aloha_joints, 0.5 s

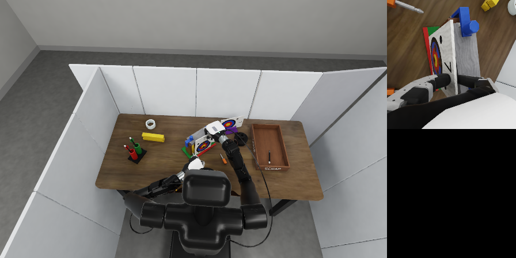R joints -39 -10 18 -18 -63 8 58, 500 -36 186, 21 37 -91, 82 44 37, 4, tips -5 132 176, -4 153 173, -14 122 115, -33 124 111, -52 127 109. L joints -12 27 -51 -44 106 -6 -33, 351 31 138, 76 -3 -65, 20 -94 28, 18, tips 9 124 178, 7 161 174, 17 124 115, 36 124 110, 55 128 108. Camera -186 30 1253, 57 1 -82, 1 -100 -1
[-0.204, 0.469, -0.885, -0.774, 1.848, -0.097, -0.581, 0.17, 0.009, 0.124, 0.178, 0.007, 0.161, 0.174, 0.017, 0.124, 0.115, 0.036, 0.124, 0.110, 0.055, 0.128, 0.108, -0.675, -0.180, 0.309, -0.313, -1.092, 0.146, 1.012, 0.04, -0.005, 0.132, 0.176, -0.004, 0.153, 0.173, -0.014, 0.122, 0.115, -0.033, 0.124, 0.111, -0.052, 0.127, 0.109]

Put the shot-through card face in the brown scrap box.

[-0.184, 1.045, -0.812, -0.328, 1.673, -0.122, 0.453, 0.00, 0.009, 0.124, 0.178, 0.007, 0.161, 0.174, 0.017, 0.124, 0.115, 0.036, 0.124, 0.110, 0.055, 0.128, 0.108, -0.523, -0.609, 0.369, -0.675, -1.205, -0.191, 0.708, 0.00, -0.005, 0.131, 0.177, -0.004, 0.154, 0.173, -0.014, 0.122, 0.115, -0.033, 0.124, 0.111, -0.052, 0.127, 0.109]
